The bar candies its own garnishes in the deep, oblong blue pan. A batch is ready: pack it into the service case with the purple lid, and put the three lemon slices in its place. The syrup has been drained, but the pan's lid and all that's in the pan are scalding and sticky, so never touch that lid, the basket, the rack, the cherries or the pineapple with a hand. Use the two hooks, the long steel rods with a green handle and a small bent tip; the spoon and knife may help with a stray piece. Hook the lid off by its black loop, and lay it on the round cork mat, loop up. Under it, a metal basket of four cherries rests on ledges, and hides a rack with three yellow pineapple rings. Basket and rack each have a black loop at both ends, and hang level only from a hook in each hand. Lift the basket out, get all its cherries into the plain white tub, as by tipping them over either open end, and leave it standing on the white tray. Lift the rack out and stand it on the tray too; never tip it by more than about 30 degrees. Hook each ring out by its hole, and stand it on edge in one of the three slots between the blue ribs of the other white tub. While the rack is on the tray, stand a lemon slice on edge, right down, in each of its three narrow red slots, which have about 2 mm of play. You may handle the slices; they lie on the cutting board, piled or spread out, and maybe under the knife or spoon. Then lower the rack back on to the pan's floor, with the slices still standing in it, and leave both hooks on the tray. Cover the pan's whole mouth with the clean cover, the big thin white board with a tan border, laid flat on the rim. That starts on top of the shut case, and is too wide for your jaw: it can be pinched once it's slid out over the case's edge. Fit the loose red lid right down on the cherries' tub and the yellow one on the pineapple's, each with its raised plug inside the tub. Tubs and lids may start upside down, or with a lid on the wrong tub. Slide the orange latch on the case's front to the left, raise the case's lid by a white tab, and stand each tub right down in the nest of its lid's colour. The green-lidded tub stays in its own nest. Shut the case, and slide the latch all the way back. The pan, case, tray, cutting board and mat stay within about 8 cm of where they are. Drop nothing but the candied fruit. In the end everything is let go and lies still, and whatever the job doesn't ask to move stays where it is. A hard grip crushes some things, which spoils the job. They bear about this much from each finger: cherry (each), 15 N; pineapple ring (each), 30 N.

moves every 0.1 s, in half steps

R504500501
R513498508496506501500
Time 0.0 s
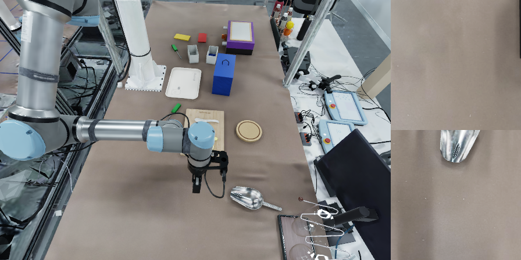C555 R500698323496600494496494400088 L546692736507600503490504401088

R529496519492512501500
R546492532488522502500
R565488548484530500500
R581486564480536499500
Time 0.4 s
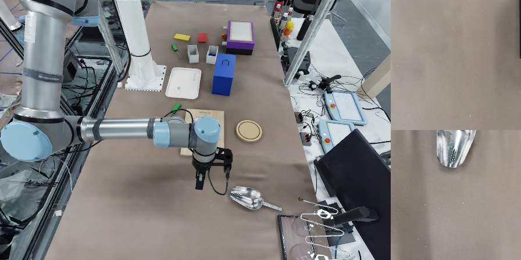C555 R505698326494599490488490401088 L546692736507600503490504401088

R595484581475544497500
R603482596473548493500
R609480611470552490500
R610478623468554486500
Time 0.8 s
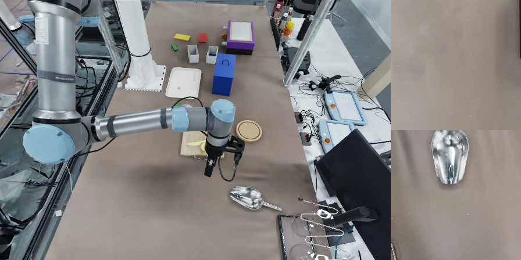C555 R517696337494598481469480407088 L546692736507600503490504401088

R608476634468556484500
R603476642469556480500
R597474645471554477500
R587474646474550473500
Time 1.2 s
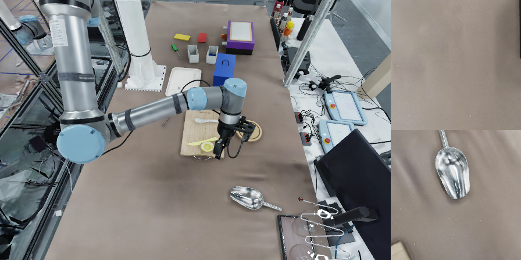C555 R528694350494595470449472419088 L546692736507600503490504401088

R576476642476546473500
R565478631479540474500
R553480616483534476500
R541482598487528479500
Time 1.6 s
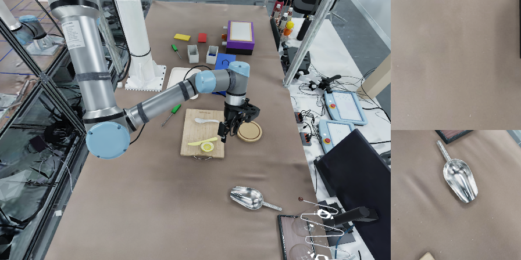C555 R538691368499592461430471434088 L546692736507600503490504401088

R529486573490520485500
R518490548495514489500
R512494529497508494500
R506496515
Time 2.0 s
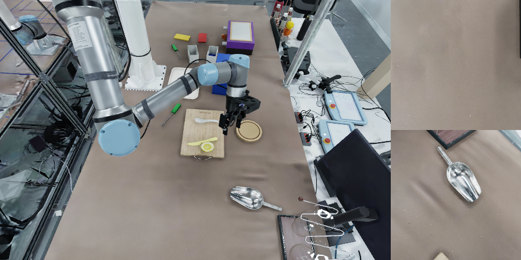C555 R540689375501591458425473440088 L546692736507600503490504401088

R503498510
R501498506
R501500504
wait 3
R501500504
R498506512500504500500
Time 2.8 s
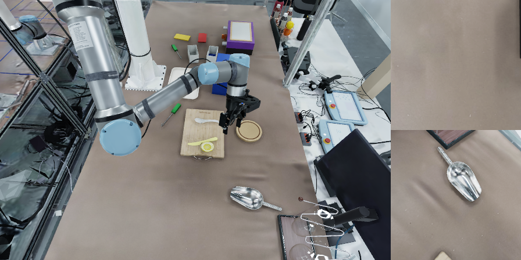C555 R541689376501591458424473441088 L546692736507600503490504401088

R495516527500508498500
R489528542500516498500
R483540561498522498500
R476552578498528498500
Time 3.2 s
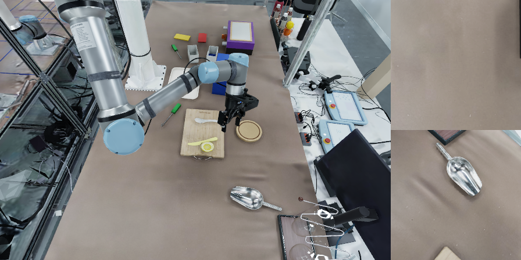C555 R540691379499591458421474444088 L546692736507600503490504401088

R468562595496534499500
R459570608494540499500
R449578621492546499500
R438584633490550497500
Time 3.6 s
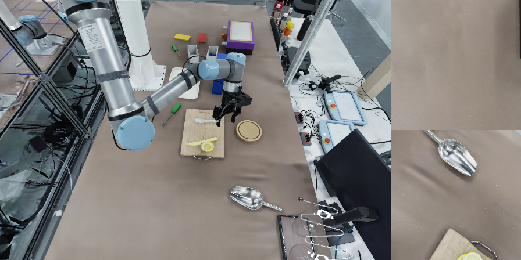C555 R535700393493590457413473459088 L546692736507600503490504401088

R427588642488552498500
R416590652485554496500
R405588655483556494500
R393586659479556493500
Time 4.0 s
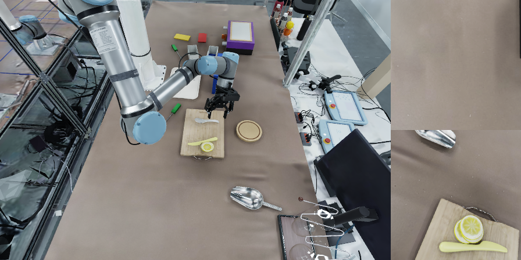C555 R526711411484588454406473481088 L546692736507600503490504401088

R383584660477558491500
R373580657473556491500
R366574654470556490500
R360566649470554490500
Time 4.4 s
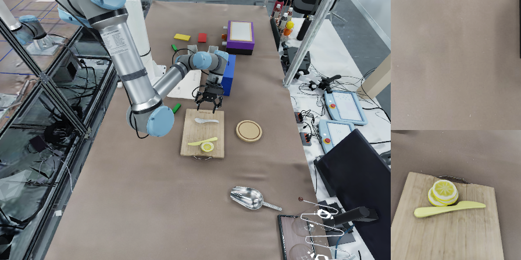C555 R511721430476583450403476507088 L546692736507600503490504401088

R357560641468550488500
R356552633468548486500
R358544623468544486500
R361538612470540486500
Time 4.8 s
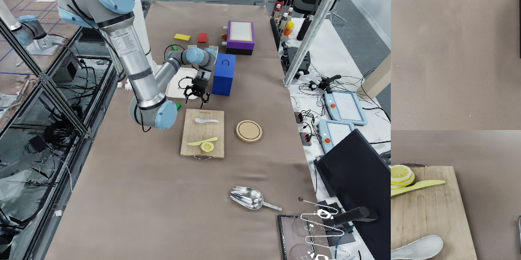C555 R494727446470578445406484529088 L546692736507600503490504401088

R370530601470536486500
R378524590472530487500
R391518576474526487500
R407514562478522489500
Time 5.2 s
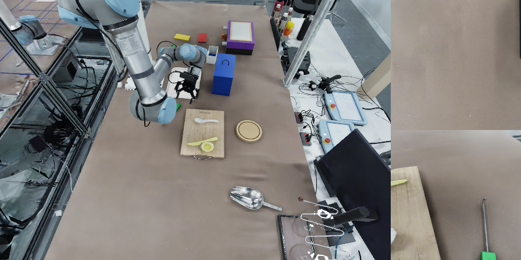C555 R481730456467574441409492542088 L546692736507600503490504401088

R425510548483518490500
R446506535487512494500
R464504521492508497500
R479502513496504499500
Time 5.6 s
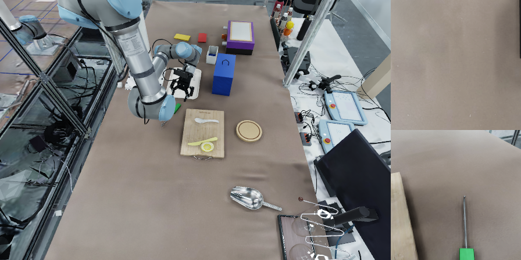C555 R472731462465571438412499548088 L546692736507600503490504401088

R489502505
R494500503
hold
hold
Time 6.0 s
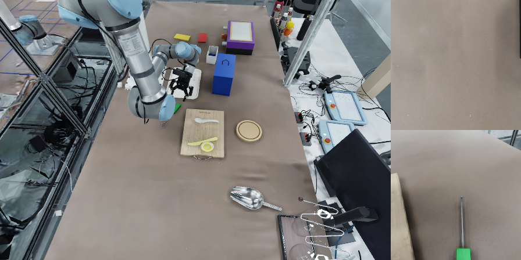C555 R471731462465570438413500549088 L546692736507600503490504401088

hold
hold
R498512498500500500461
R498522498500500500461
R498532496500500500461
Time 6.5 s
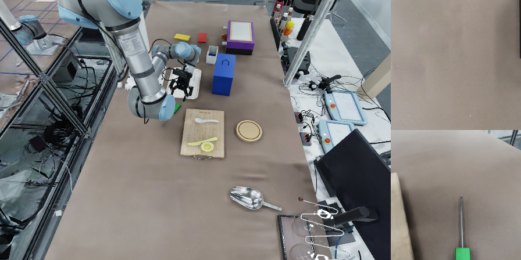C555 R471732463465570438413499549082 L546692736507600503490504401088

R497536494
R497536492500500500473
R497536492500500500487
R497534492
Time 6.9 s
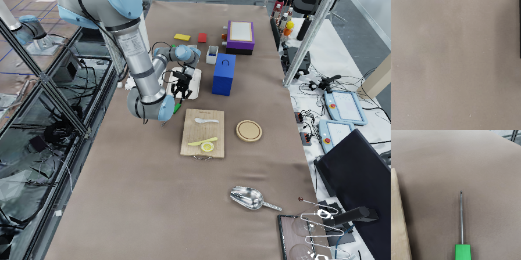C555 R470735462465571438413499549049 L546692736507600503490504401088

R497530492
R497528492
R497526492
R497522492
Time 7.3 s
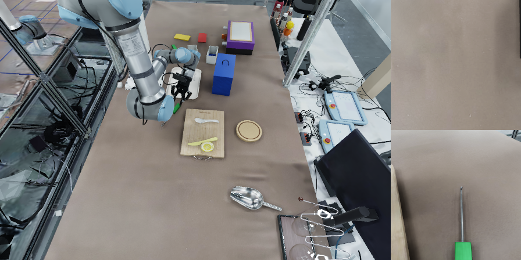C555 R470739462465571438413499549048 L546692736507600503490504401088

R497520492
R497518492
R497518492
R497516492
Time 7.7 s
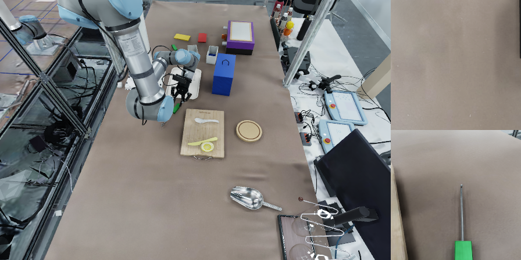C555 R470741461465571438413499549048 L546692736507600503490504401088

R497516492
R497514494
R497512494
R497512494
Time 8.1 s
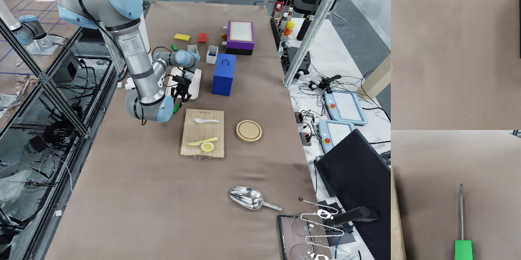C555 R470742461465571438413499549048 L546692736507600503490504401088

R497512494
R499512494
R499512494
R499510494
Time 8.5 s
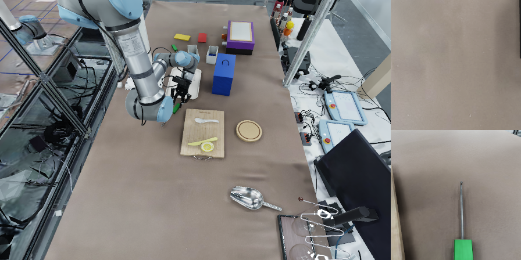C555 R469744461465571438413499549048 L546692736507600503490504401088

R499510494
R497510494
R497510494
R497510492
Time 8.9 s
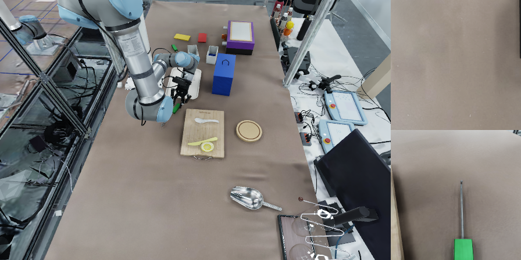C555 R469744461465571438413499549048 L546692736507600503490504401088

R499510494
R499508494
R499506494
R499504496
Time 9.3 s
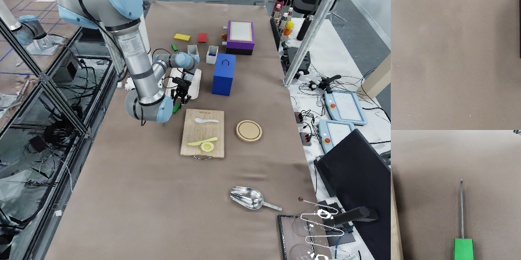C555 R469745460465571438413499549048 L546692736507600503490504401088

R499504496
R499504496
R499504496
R499504496
R499502496
R499502496
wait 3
R500500498500500500460
R500500500500500500460
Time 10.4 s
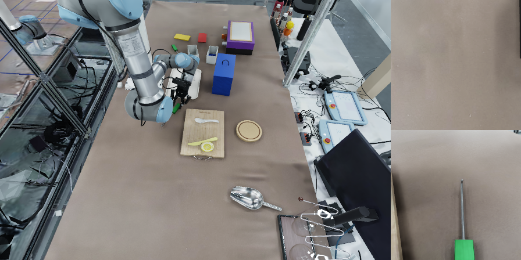C555 R469745460465570438413499549048 L546692736507600503490504401088

R500500500500500500460
hold
R500500500500500500464
R500498500500500500475
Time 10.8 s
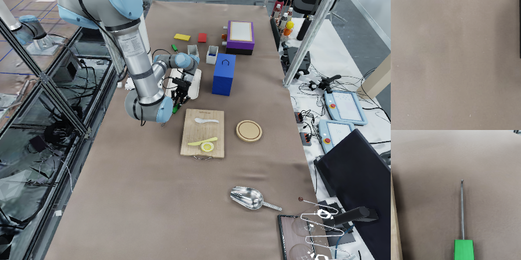C555 R469745460465570438413499549026 L546692736507600503490504401088

R500494502500500500475
R502494502500500500475
R502496502
R502496502
R502496502
R502496502
R502496504
R502496504
R502452504
R502406504
